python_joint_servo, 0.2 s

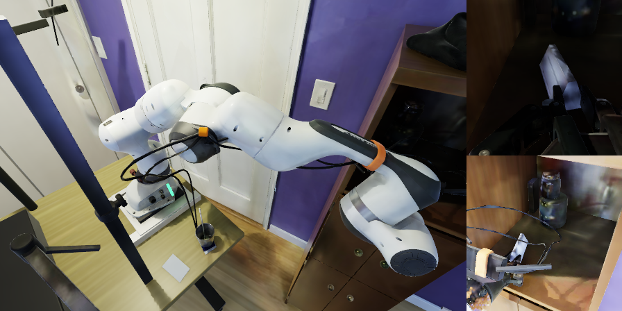R joints -84 53 15 -65 61 100 67, 652 431 287, -32 89 -31, 94 33 -2, 25. Camera 661 -224 811, -53 52 -67, 70 71 0
arm.servo_j([-1.464, 0.927, 0.267, -1.127, 1.061, 1.740, 1.173])
arm.gripper.move(0.025)

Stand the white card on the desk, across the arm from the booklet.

arm.servo_j([-1.470, 0.893, 0.262, -1.179, 1.088, 1.769, 1.143])
arm.gripper.move(0.024)
